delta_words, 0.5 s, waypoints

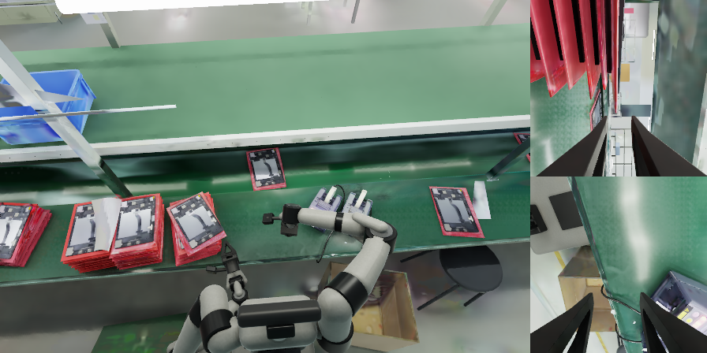R 83 1099 473, 0 100 1, 13 -1 99, 44. L -194 1194 449, -33 -1 95, 0 -100 -1, 22. Camera 1303, -1 83 56, 100 2 0

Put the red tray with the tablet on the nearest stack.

R right 0 open 1 L right 1 down 1 near 2 tipaway 0 open 1
